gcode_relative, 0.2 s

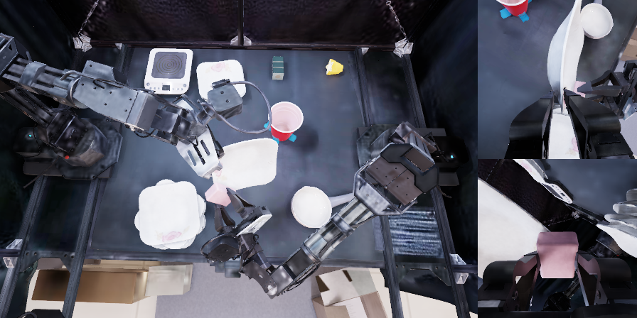R -177 26 174, 84 53 -14, -50 64 -59, 35. L -105 32 282, 11 -42 -90, -86 -50 12, 9. Camera -314 -22 805, 35 2 -94, 3 -100 -1

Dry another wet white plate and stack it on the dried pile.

T1 G91 G1 X5.8 Y-7.0 Z5.6 A0.0 B0.0 C0.0 S0.0
T2 G91 G1 X0.4 Y-0.1 Z0.0 A0.0 B0.0 C0.0 S0.0
